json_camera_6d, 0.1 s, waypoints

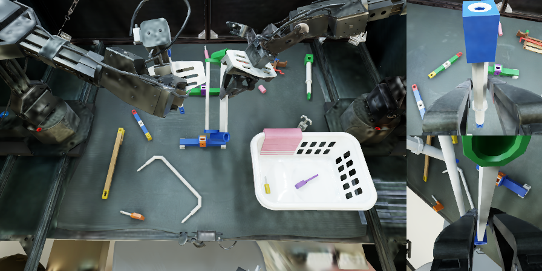R 52 -98 595, -58 47 67, 76 -1 66, 8. L -76 -148 579, -6 -46 89, 98 -20 -3, 14. Camera 674, -2 -50 -87
{"right": {"position": [0.052, -0.098, 0.595], "rotation": [-0.314, -0.882, 0.351, 0.755, -0.008, 0.655], "gripper": 0.008}, "left": {"position": [-0.076, -0.148, 0.579], "rotation": [-0.194, -0.866, -0.460, 0.979, -0.202, -0.033], "gripper": 0.014}}

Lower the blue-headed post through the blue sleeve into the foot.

{"right": {"position": [0.052, -0.097, 0.594], "rotation": [-0.318, -0.882, 0.347, 0.755, -0.014, 0.656], "gripper": 0.000}, "left": {"position": [-0.061, -0.109, 0.552], "rotation": [-0.088, -0.780, -0.620, 0.996, -0.083, -0.036], "gripper": 0.000}}
